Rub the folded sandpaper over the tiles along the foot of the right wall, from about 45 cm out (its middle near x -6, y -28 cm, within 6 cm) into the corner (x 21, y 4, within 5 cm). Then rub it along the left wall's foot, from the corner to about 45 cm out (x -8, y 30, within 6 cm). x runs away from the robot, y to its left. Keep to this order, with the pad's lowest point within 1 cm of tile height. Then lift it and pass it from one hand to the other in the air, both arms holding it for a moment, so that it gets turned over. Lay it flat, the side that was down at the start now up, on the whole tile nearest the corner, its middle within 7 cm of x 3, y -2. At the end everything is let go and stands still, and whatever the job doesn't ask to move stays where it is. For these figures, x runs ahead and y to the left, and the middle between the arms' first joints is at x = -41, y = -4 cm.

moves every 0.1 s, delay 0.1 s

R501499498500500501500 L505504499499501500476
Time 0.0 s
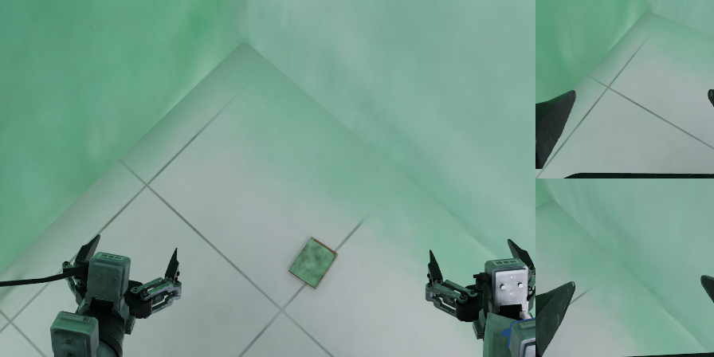C574 R564740293494560580599496511102e585657152 L458739294515561578599498483102e430659155

R502498497500500502500 L510508499498502501476
R504496492499500505500 L524519497497505502483e486509513
R505494488498500508500 L535527495495508502500e483514518
R509492483498501510500 L548538492493511502500
R511490480498501512500e513474489 L553542493492511503500
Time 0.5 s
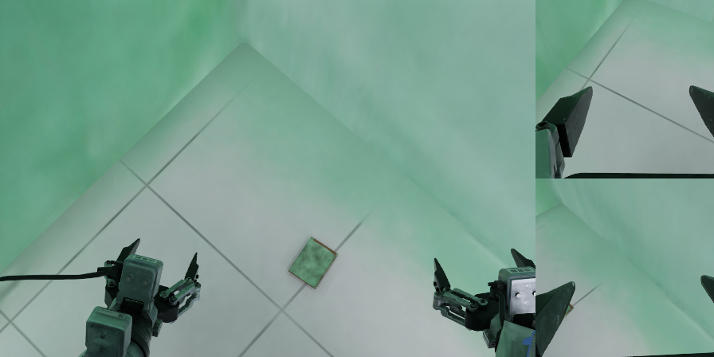C574 R565738289488560579599507510102e586653150 L469747293519566573597499475078e427664160

R514489475497501515500e515469488 L556545492491511503500
R515487473497500517500 L557543493492512503500e502530534
R516489474497500515500 L557544492492512503500e502530537
R516492475496501513500 L556545491492513504500
R512494480497501510500 L549539493493511504500
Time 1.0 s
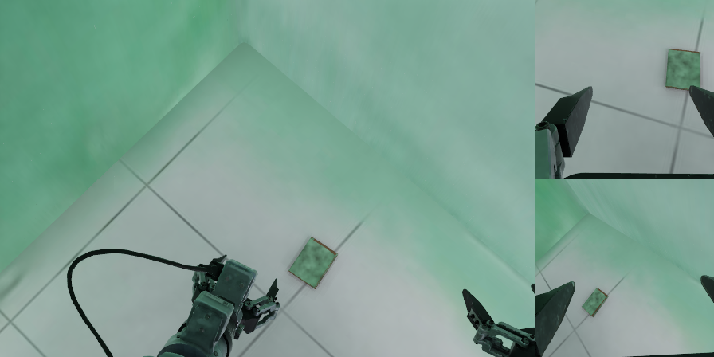C574 R569731277471557577593536508102e591639145 L496769288528577557589500455078e429677174

R510496483498500508500 L543533494494509502500
R507498489498500505500 L528523496496506501500e504514525
R506500493498500502500 L517516497497504502500e498509521
R502500497 L506508498499502502500
R502501498 L503503499
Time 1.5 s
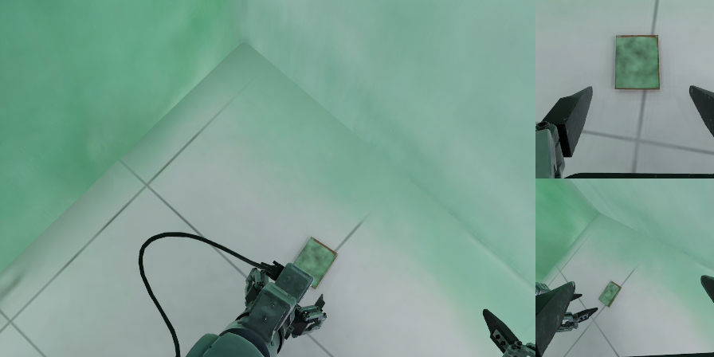C574 R572729272465556575588546507102e593634143 L511781286531582547584500445078e433686186

R501501498
hold
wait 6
L502504503500500500491
L503508505500500500491
L505517510500501500494
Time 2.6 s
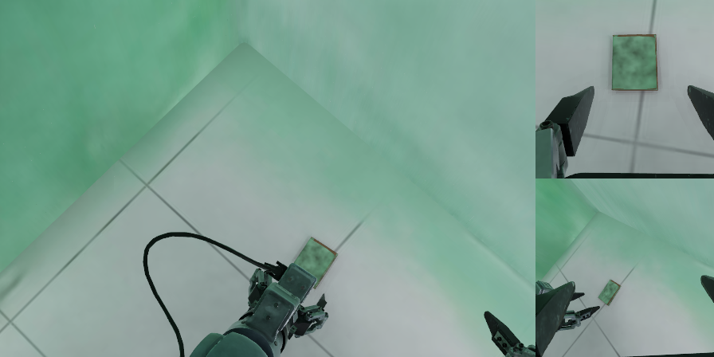C574 R573729271465556575588546507102e593633143 L512783287531582547584500445071e434687189

L507525513e501510527
L505524513e499510528
L503521511
L501514506
L502508503
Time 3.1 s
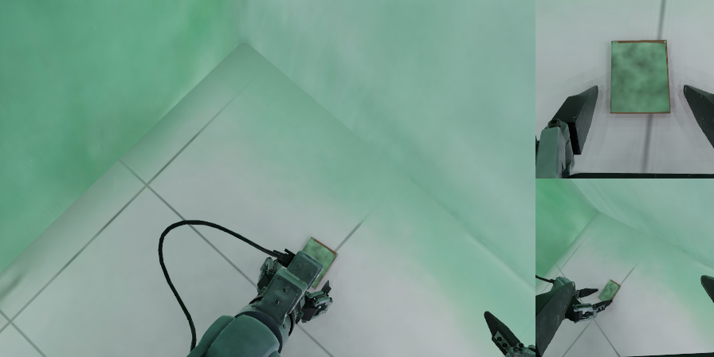C574 R573729271465556575588546507102e593633143 L515792292532582547583500445070e435690197

L501503501499500500460e492501511
L500501501499500500460e489501512
L497500501501501501460
L498500500500501500460
L498501499500501500460
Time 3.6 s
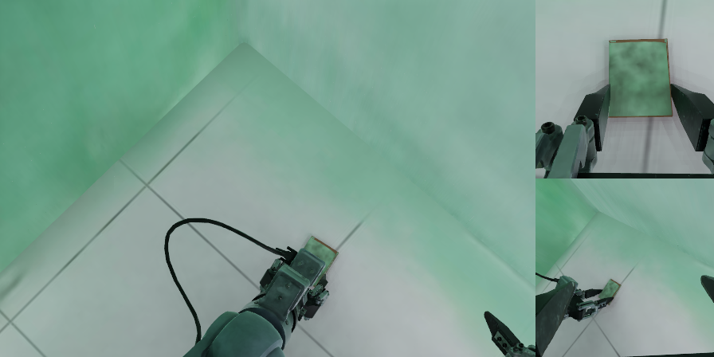C574 R573729271465556575588546507102e593633143 L516793292532582547583499444049e434691201

L498501500500500501460
hold
hold
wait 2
L506495502500502500490
L512489504500503500490
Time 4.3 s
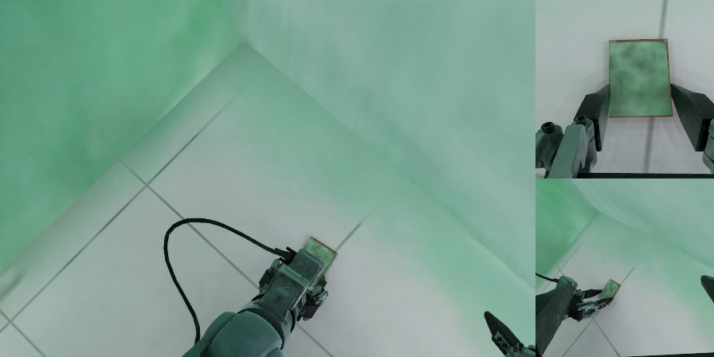C574 R573729271465556575588546507102e593633143 L516793292532583546583500444049e434691204

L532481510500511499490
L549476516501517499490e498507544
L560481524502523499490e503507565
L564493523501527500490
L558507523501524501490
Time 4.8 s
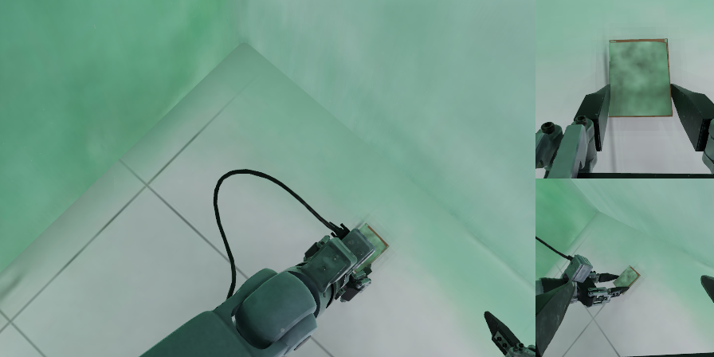C574 R573729271465556575588546507102e593633143 L536786298544583535564499423049e436693220

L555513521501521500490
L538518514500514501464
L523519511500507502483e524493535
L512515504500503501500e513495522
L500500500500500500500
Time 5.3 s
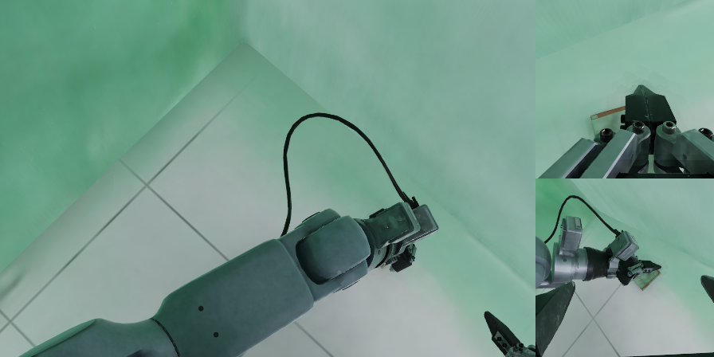C574 R573729271465556575588546507102e593633143 L558791305552582523541499409000e449692245

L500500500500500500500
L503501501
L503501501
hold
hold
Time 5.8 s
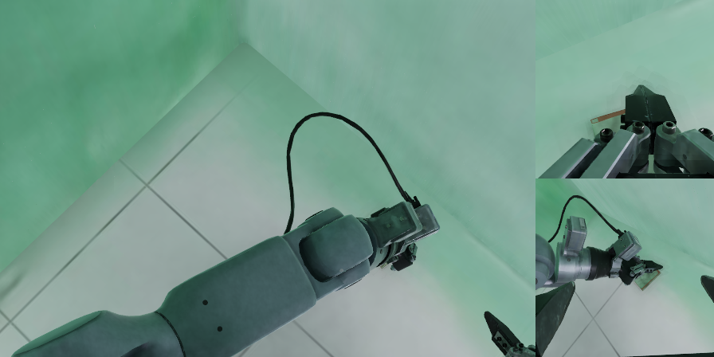C574 R573729271465556575588546507102e593633143 L558792306552583523541499409000e448692245

L497494498
L494489496
L480483490500494500540
L470477485500489499540
L465478478500485498540e462502461
L464479478500483498540e467500457
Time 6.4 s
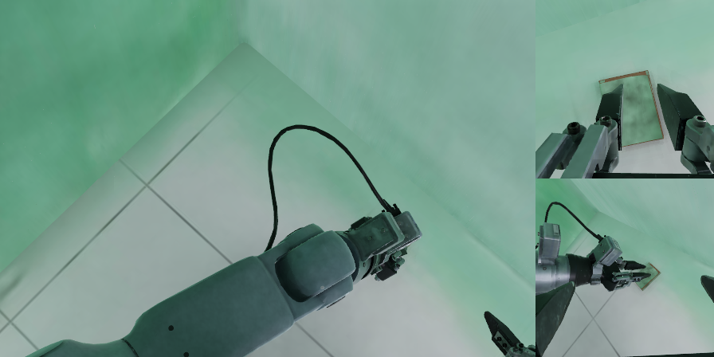C574 R573729271465556575588546507102e593633143 L548786302548583529551500414034e440693238

L474486481500488499537
L485491487499491499524
L493495496500495499510
L497499499e496499500
L498500501e497499504
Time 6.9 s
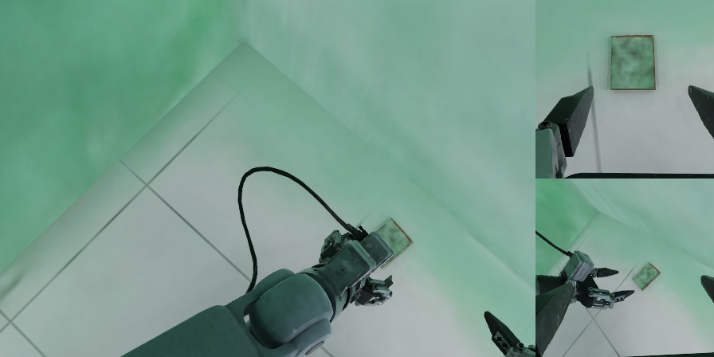C574 R573729271465556575588546507102e593633143 L538781295544582536565499424077e431693225

hold
hold
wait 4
L502504502500500500492
L505509504500500500492
L510519508499501500495
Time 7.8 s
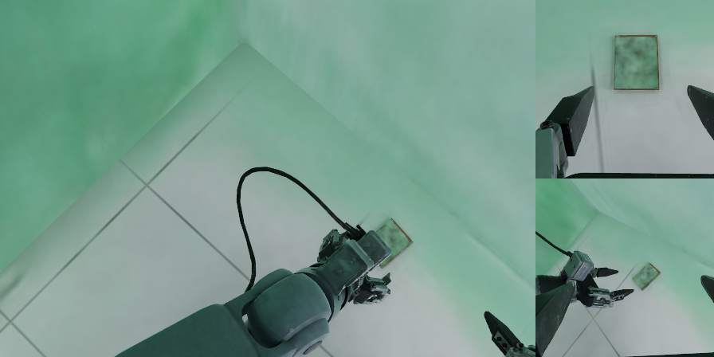C574 R573729271465556575588546507102e593633143 L538782296544582537565500424073e431692226

L514525511e516502524
L510525512e515501524
L508522509
L506515504
L504509501
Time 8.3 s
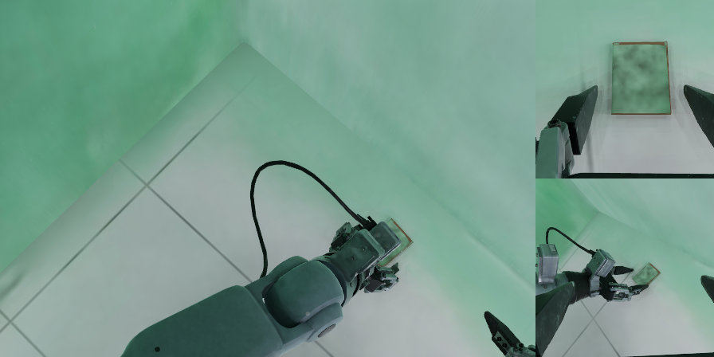C574 R573729271465556575588546507102e593633143 L544792301544582536564499423070e438693234

L502504501500501500460e500498511
L502501500500501500460e497497512
L499501501501500501460
L499502500500500501460
L499502499500500501460
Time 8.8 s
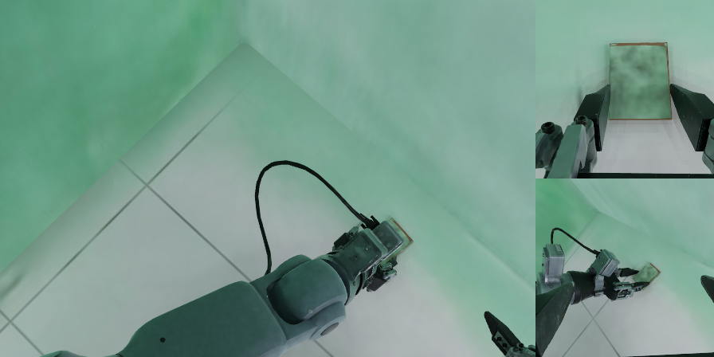C574 R573729271465556575588546507102e593633143 L545793301544582536564499423049e439693237

L500501499500500500460
L500501499
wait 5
L502496500500501501490
L505491501500502501490
L515485504500508500490
L524479509500512499490e500492535
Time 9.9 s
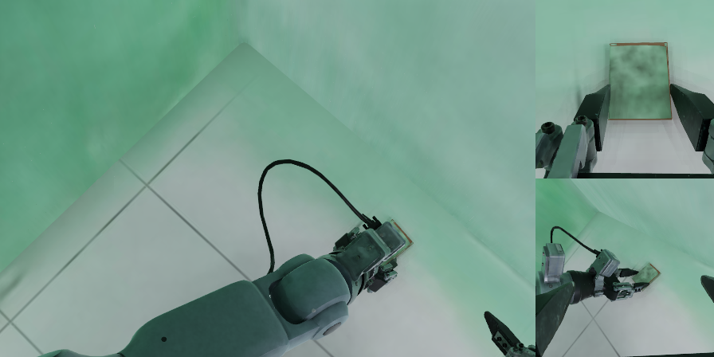C574 R573729271465556575588546507102e593633143 L545792300544583534562499421049e439692239

L528486516501515499490e507489544
L530496515502517499490
L521507513502511500490
L514513510501507500490
L507511505500503500490e512495515
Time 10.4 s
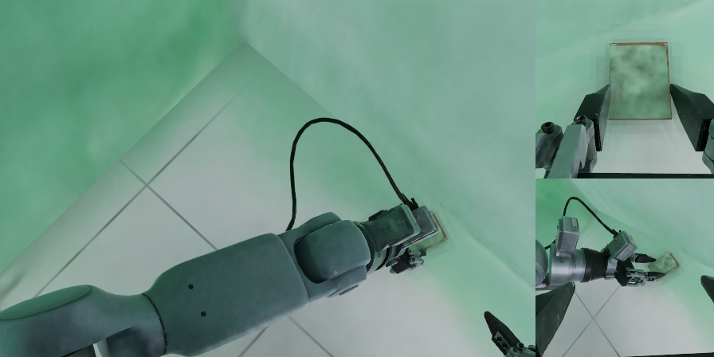C574 R573729271465556575588546507102e593633143 L558791305553582523541499409049e445688255

L502505506e506495511
L503500504
L502499503
L501499502
L501499502
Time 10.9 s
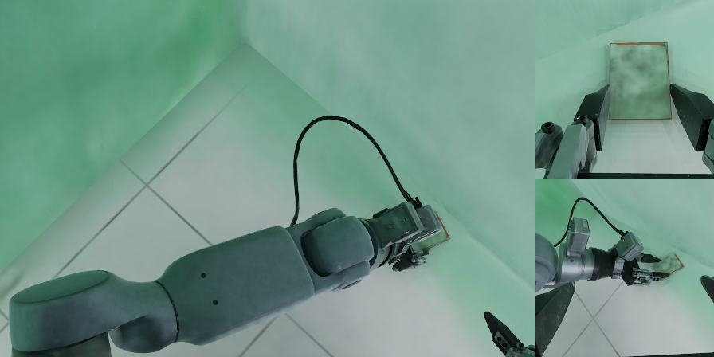C574 R573729271465556575588546507102e593633143 L559793306552582523541499409049e447687258

L501498502
L500498501
L500499501
L500499501
L500499501
L500499501
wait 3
L497499504500499500490
L492500508500497500490
L481501519500493500490
L472501525500490500490
L464501532500487500490
L460501535500485500490
L458501537500484500490
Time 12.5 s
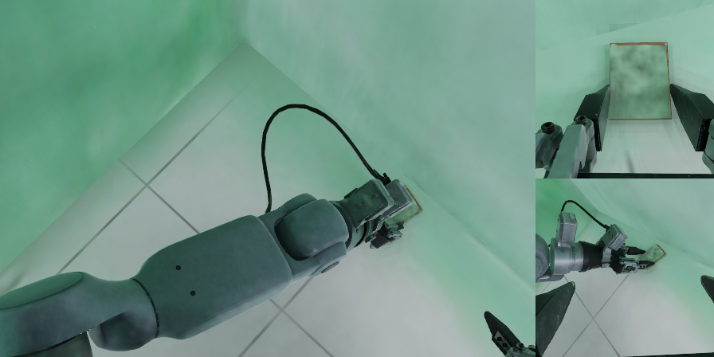C574 R573729271465556575588546507102e593633143 L545793320547582532557499418049e441687257

L457501537500485500490e486497502
L458501537500485500490e488496504
L456501539500485501490
L457501538500485500490
L456501539500484501490
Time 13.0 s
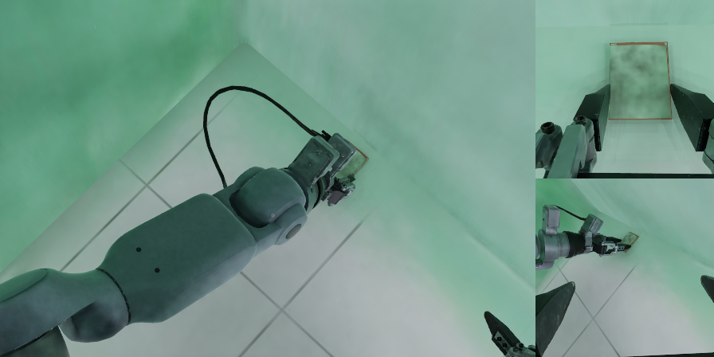C574 R573729271465556575588546507102e593633143 L525793338537582543577499436049e436686257

L456501539500484501490
L457501538500485500490
L457501539500485500490
L456501539500484500490
L459501537500485500490
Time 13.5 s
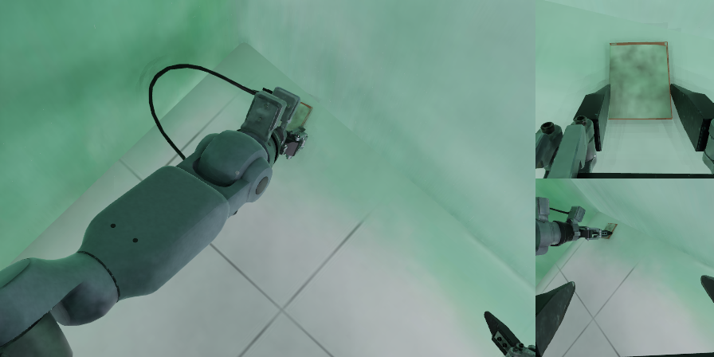C574 R573729271465556575588546507102e593633143 L506793356525582551590499457049e436685259

L461501535500486500490
L468501527500488500490
L474501518499491500490
L480501499499494500490e490498499
L478501486500496500490
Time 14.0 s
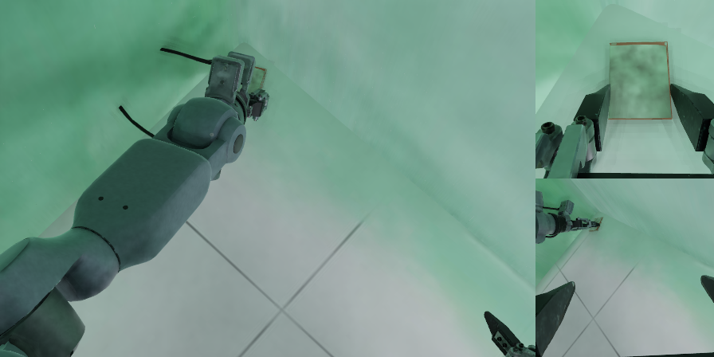C574 R573729271465556575588546507102e593633143 L489793369513582555598498479049e436684261

L473502471500498501490
L470502462500498500490
L467501458500498499490
L465501457499497499490
L465501456499496500490
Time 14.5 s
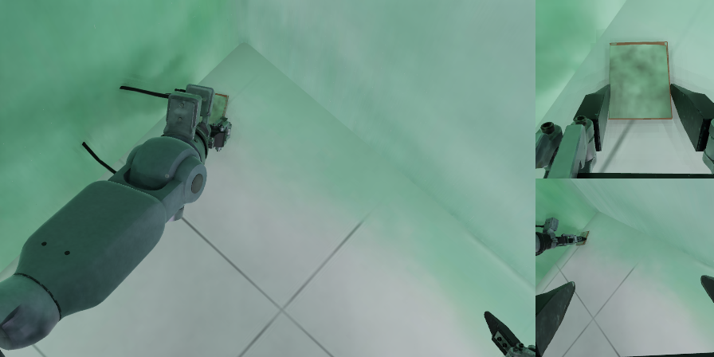C574 R573729271465556575588546507102e593633143 L471793353510582556599499483049e419684248

L466501456500497500490
L466501456500497499490
L464502457499497500490
L464502457499497500490
L464502456499497500490e477488462
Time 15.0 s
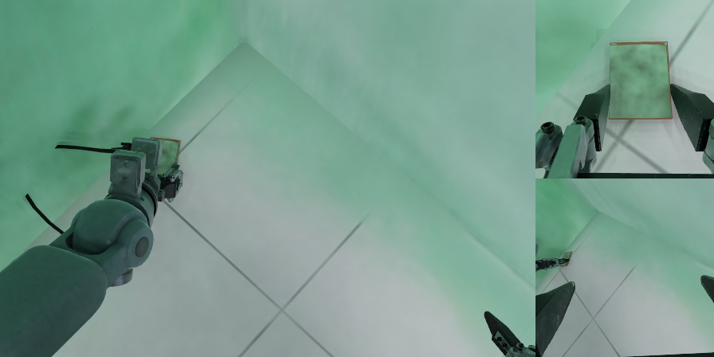C574 R573729271465556575588546507102e593633143 L452793332507582557599499489049e403679230

L462502456499496500490e479486462
L463502456499496500490
L462502456499497500490
L463502455499497500490
L466501459499497500490
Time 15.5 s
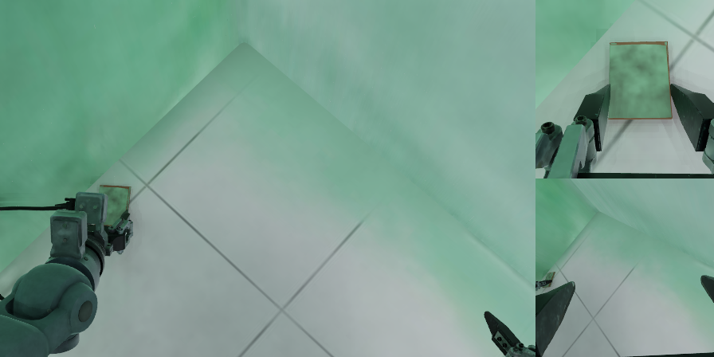C574 R573729271465556575588546507102e593633143 L433793312503582557600499495049e392670216

L471501464499498500490
L480500476
L488500485500499500490e497493488
L496500493e501499492
L499500497
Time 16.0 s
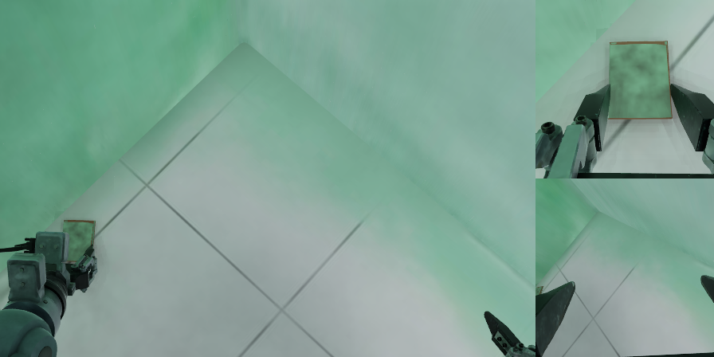C574 R573729271465556575588546507102e593633143 L423793301502582557600499498049e387664209

L502500500
hold
hold
hold
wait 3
R497500502500500502476 L503495500
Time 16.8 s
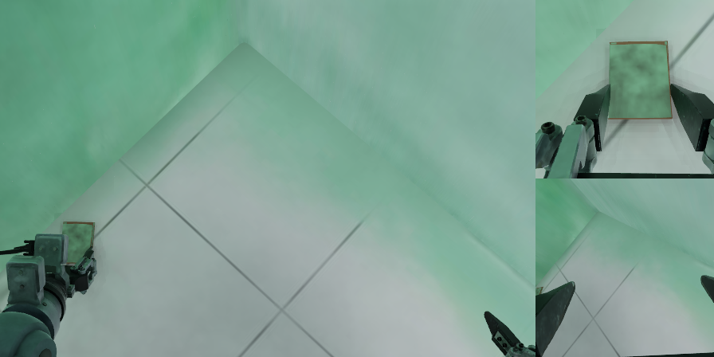C574 R573729271465556575588546507102e593634143 L423793301502582557600499498049e387663208

R494501503500500503476 L506490500500500499490
R487502505499500506483 L517481499499499493490
R481502507497500510495 L524475499499499489490
R473502511497500514500 L537467500499499482490
R467503514497500516500 L546464499498499477490
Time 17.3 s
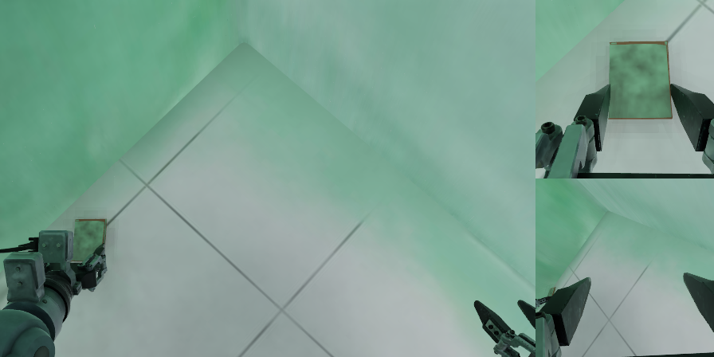C574 R566729273459554573582557505078e594638145 L432785301512582556599486500049e384660207

R461504515495500519500 L549462500498499474490
R458504517495500521500 L550463499497499472490
R457504518495500521500 L549464499497499472490e501498490
R457505517495500521500 L548465500498498472490e506504489
R457505518495500521500e503530524 L550465499498497471490
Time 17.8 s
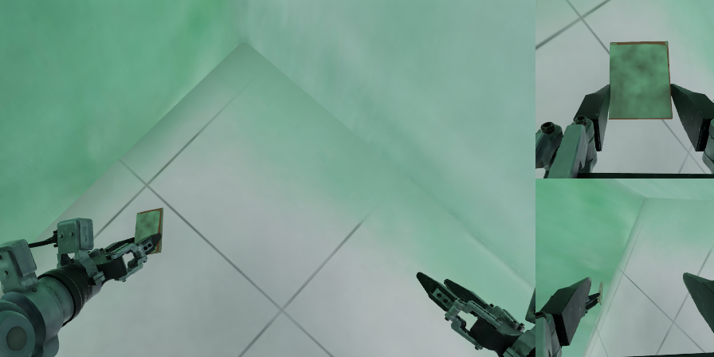C574 R546730281442542570557582498078e593653153 L459765300549569553580440504049e382655204

R457505518495501522500e506528527 L549467498497498471490
R457507516494500521500 L549467498497498471490
R456507515494499521500 L548467500497498471490
R460505516495500519500e497527528 L549468499497498472490
R464505515496500518500e502522528 L548469498497498472490e528528492
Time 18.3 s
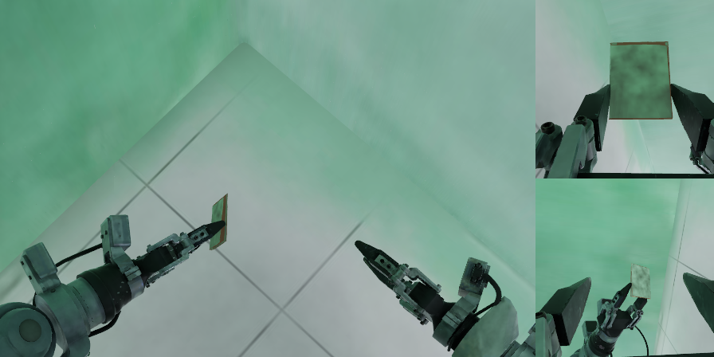C574 R524731290429522567521597490078e591668165 L485745299577536553537408510049e388663201

R471506510496499514500 L542473498497499475490e528526493
R476506508497500511500 L533479500497498480490
R484503506498500507500e507507516 L521487501498499487490
R489502504498500505500e516502516 L516492498499500492490
R495502501 L505497500499500497490
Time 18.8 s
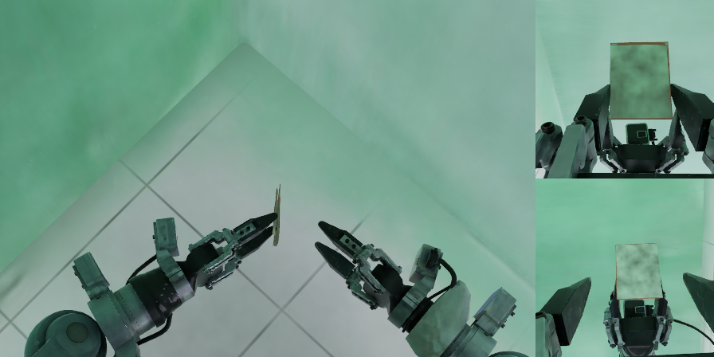C574 R513732296426510567499599484078e592675175 L503732299584508554501401514049e399673198

R496501499 L502499499
L501500500
hold
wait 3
R497500503501500500492
R493500507500500500492
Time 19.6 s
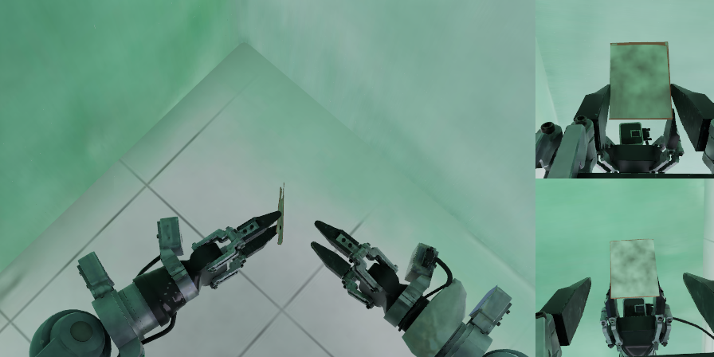C574 R511733296426510566499599484076e593676178 L504732299584508554500401515049e400674198

R485501514500500500494
R478501519e499511520
R478501518e501511521
R481502514
R488502509
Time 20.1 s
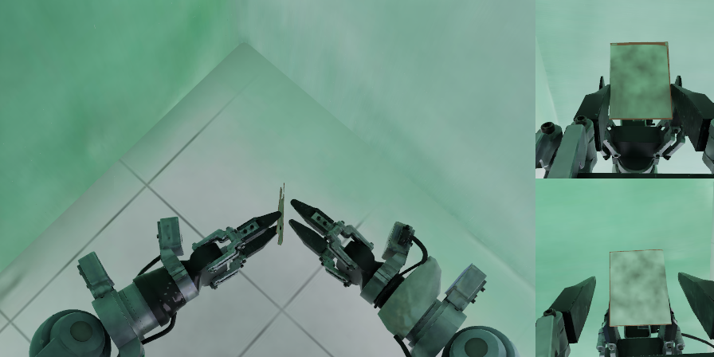C574 R504733303426510567499599485071e593680184 L504732299584508554500401515049e400674198

R493500506
R497502502500500500460e506500506
R498501501500500500460e508499506
R499501499500500500460
R499500499500500500460
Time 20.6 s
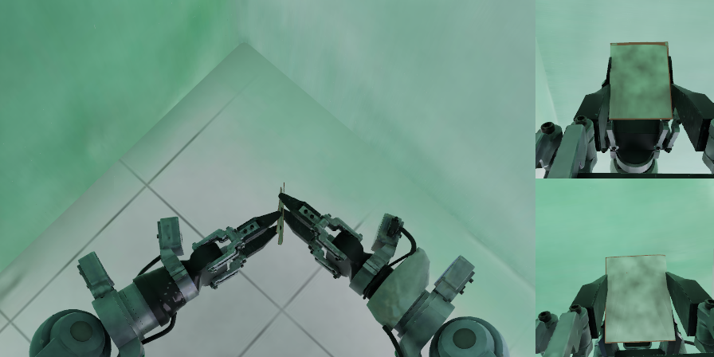C574 R501733305426510567499599485049e593681187 L504732299584508554500401515049e400674199

R499500499500500500460
R499500499500500500460
hold
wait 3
L500501499500500500540
L499501499500500500540
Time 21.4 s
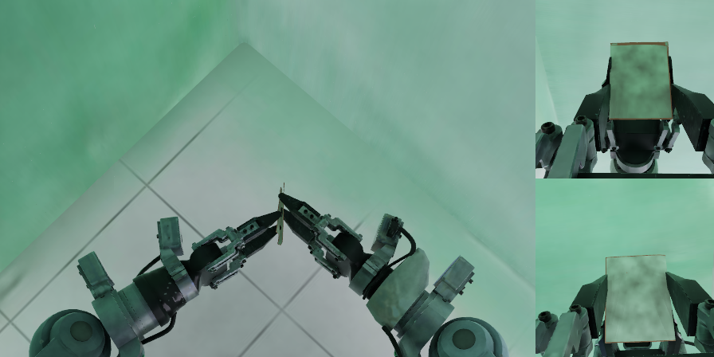C574 R501734305426510567499599485049e593681187 L504732299584508554500401515053e399673198

L494500496500500500540
R500500501 L488499492500500500528
R500506504500499495490e507499507 L476498485500500500515
R500511506501498490490e509500510 L468496480500499500507
R501518512503497483490 L465498478
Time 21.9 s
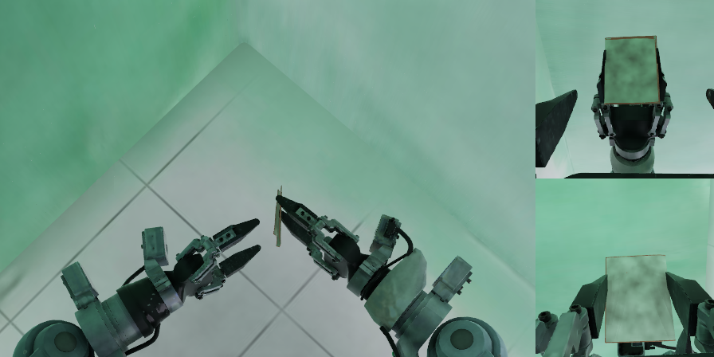C574 R501736305426514566504599484049e594681188 L497731294584508553500401515100e396669197

R500525516504497478490 L468497479
R500529519505496473490 L476498486
R500532520505495471490 L485499492
R500531522505495471490 L493499497
R499532522505495471490 L496499500
